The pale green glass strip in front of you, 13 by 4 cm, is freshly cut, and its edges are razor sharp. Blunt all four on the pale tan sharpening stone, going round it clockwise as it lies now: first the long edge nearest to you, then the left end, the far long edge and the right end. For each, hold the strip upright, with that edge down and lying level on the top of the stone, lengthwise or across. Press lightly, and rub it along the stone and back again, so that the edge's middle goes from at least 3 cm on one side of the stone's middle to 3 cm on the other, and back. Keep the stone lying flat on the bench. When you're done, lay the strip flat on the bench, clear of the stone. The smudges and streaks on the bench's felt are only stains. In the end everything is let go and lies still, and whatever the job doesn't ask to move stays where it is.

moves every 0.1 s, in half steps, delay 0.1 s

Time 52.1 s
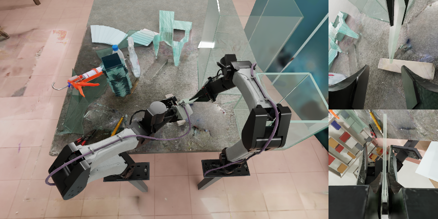C560 R523664356427568504553561441005 L509671357563525573547562437053

R506476523512510499496 L518480500515506495500
R506480521512508501496 L522484500513506495500
R506482519512506501496 L524484502513506495500
R506482519514504501496 L520480498511506495500
R506482519514504501496 L519474496513508493500
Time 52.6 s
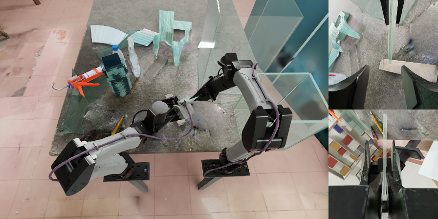C560 R523663356427568506552560439005 L510673359562525574547563439053

R506482521514504501496 L517470494513508493500
R506482521514504501496 L517470492513508493500
R506482521514504501496 L517472492511508493500
R506482521514504501496 L517474492511508493500
R506482521514504501496 L517474492511508493500
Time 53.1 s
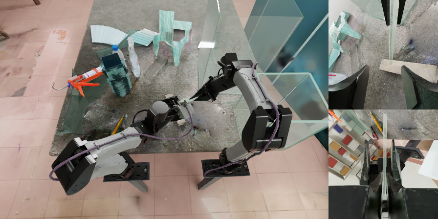C560 R523663356427568506552560439005 L510673359562525574548564439053

R506484519514504501496 L517472492511508493500
R504490517512504501496 L517474492511508493500
R501494512508502501496 L517474492511508493500
R499496512506502501496 L517472492511508493500
R501498512506502501496 L517474492511508493500
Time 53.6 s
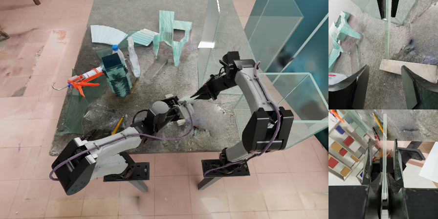C560 R524661357427568508551561439005 L510673359562525574548564439053

R501498512506502501496 L517474492511508493500
R501498512506500501496 L517474492511508493500
R501498512506500501496 L517474492511508493500
R501498512506500501496 L517474492511508493500
R501500512506500501496 L515476493511508495500
R499500510506500501496 L509484495506506497500
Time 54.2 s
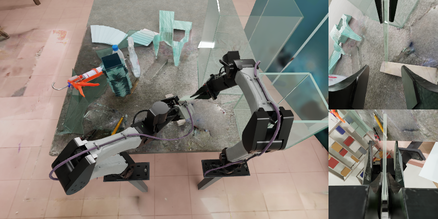C560 R524660357427568509550562440005 L511671359563522574548564440053

R499500510 L505490494504504498500
R499500510 L503494494
R499500510 L503494494
R499500510 L505494494
R499500510 L505496494
R499502508 L503494494
R499502508 L503496494
